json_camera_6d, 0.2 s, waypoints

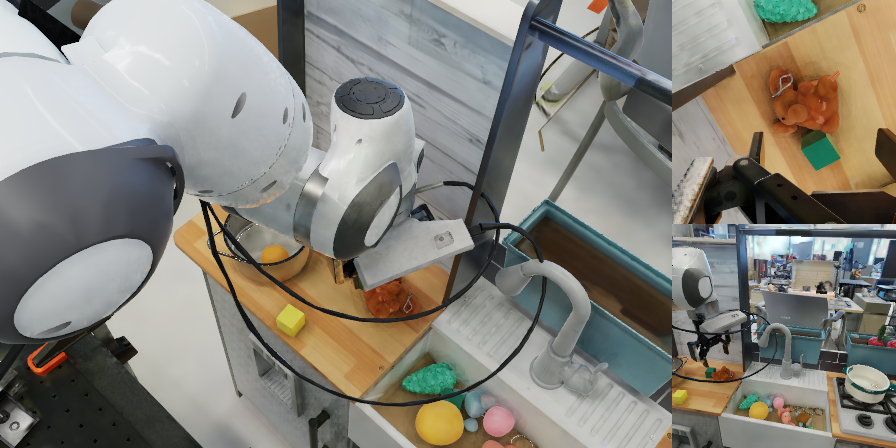R 65 66 978, 10 55 83, -92 37 -13, 82. Camera 1078, 0 -59 -81
{"arm": {"position": [0.065, 0.066, 0.978], "rotation": [0.382, 0.745, -0.547, -0.918, 0.373, -0.133], "gripper": 0.082}}

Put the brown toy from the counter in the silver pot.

{"arm": {"position": [0.066, 0.067, 0.979], "rotation": [0.386, 0.742, -0.548, -0.917, 0.377, -0.135], "gripper": 0.082}}
